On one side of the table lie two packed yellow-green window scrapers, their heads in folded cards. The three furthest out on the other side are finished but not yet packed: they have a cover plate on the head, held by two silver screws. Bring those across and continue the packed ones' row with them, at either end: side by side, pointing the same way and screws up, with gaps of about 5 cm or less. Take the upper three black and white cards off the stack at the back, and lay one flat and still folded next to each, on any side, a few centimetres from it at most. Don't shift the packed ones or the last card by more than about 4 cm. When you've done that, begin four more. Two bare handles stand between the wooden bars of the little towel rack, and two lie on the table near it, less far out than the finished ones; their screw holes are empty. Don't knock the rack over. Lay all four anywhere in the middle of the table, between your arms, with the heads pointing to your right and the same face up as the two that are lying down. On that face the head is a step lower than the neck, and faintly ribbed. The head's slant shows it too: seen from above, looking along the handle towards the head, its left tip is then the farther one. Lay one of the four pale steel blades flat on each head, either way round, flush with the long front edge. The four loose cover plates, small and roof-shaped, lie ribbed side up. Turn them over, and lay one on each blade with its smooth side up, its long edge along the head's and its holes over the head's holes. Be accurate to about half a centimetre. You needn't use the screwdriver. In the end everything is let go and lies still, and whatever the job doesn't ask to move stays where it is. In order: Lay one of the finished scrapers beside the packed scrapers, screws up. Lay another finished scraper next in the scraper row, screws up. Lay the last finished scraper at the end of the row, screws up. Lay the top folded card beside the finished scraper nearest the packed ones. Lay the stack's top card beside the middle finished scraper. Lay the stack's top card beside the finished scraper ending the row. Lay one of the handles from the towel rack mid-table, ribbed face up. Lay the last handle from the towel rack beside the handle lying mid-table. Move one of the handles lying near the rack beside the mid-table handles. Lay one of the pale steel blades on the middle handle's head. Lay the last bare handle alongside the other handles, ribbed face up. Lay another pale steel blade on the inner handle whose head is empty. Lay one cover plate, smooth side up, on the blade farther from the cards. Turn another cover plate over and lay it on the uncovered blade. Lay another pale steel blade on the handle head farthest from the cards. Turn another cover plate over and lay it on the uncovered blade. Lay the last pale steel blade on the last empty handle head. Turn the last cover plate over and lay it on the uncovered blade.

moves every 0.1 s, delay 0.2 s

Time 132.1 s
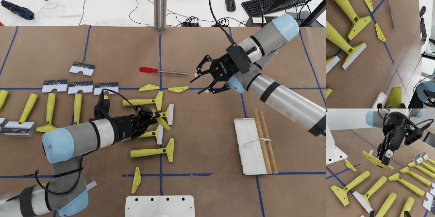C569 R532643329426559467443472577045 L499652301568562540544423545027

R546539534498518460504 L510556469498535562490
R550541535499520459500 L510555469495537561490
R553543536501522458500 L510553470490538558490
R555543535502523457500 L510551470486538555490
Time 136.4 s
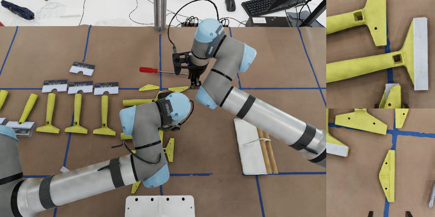C569 R537683356500600499489501599048 L501692303487599506598514489034

L481430495498479459506
L472422491496475449506
L463419487492472443509
L457416483488472440509
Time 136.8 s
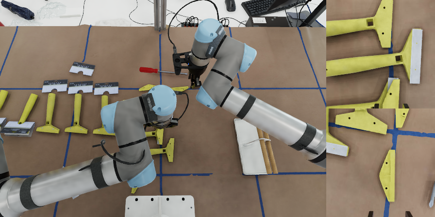C569 R537683356500600499489500599048 L499678303509599506600491501034

L453415481484473438508
L450414479480475438506
L447414479476478437505
L445412478473481436500
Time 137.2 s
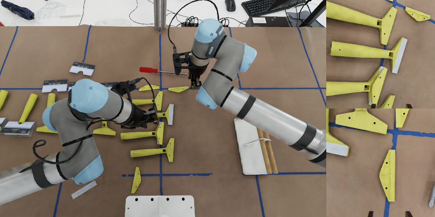C569 R537683356500600499489500599048 L491662300549587505584451523043

L441412477469484435500
L437409476465487432500
L442413477465491435500
L447417477465494439500
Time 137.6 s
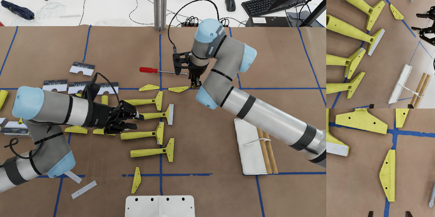C569 R537683356500600499489500599048 L482643296584553504546424546047

L467433481471497449500
L487450485477500461500
L496468490485501474500
L502482493491501485500
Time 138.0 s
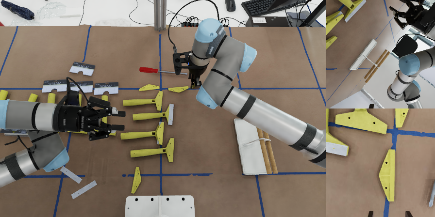C569 R537683356500600500489500599048 L474628292598518502513423563047

L502491497495501492500
L501496498498500496500
hold
hold
